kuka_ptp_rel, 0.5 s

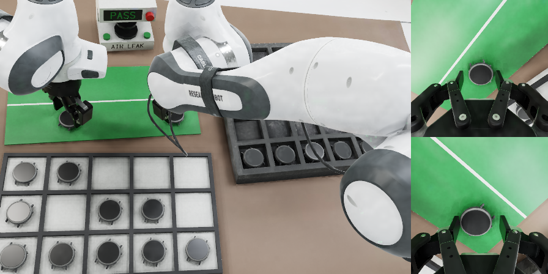R joints 20 28 9 -102 -6 131 -13, 571 -83 22, 1 0 -100, 73 -69 1, 60. L joints -16 19 -14 -115 7 133 13, 545 151 26, 1 0 -100, -69 -73 -1, 60. Camera 3 -1 858, 51 -15 -85, -4 -99 15

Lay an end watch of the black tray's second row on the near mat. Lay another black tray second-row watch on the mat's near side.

R: PTP_REL {A1 -0.72, A2 -11.79, A3 2.26, A4 -10.27, A5 1.75, A6 -1.44, A7 0.96}
R: GRIP(60.0)
L: PTP_REL {A1 0.94, A2 -10.23, A3 -1.68, A4 -6.43, A5 -3.22, A6 -3.44, A7 1.03}
L: GRIP(60.5)
